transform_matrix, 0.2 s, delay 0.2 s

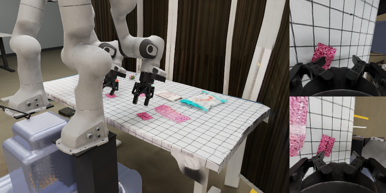R 262 -303 75, -40 0 -92, -92 0 40, 85. L 333 38 17, -42 1 -91, -91 0 42, 85. Camera -533 -980 524, 72 59 -37, 63 -77 0
right matrix: 0.003 -0.916 -0.402 0.262 -1.000 -0.003 -0.001 -0.303 0.000 0.402 -0.916 0.075; gripper: 0.085
left matrix: -0.002 -0.909 -0.417 0.333 -1.000 -0.001 0.008 0.038 -0.008 0.417 -0.909 0.017; gripper: 0.085

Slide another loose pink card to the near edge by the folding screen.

right matrix: 0.003 -0.913 -0.408 0.311 -1.000 -0.002 -0.005 -0.256 0.004 0.408 -0.913 0.079
left matrix: -0.001 -0.910 -0.414 0.301 -1.000 0.000 0.002 0.095 -0.002 0.414 -0.910 0.016
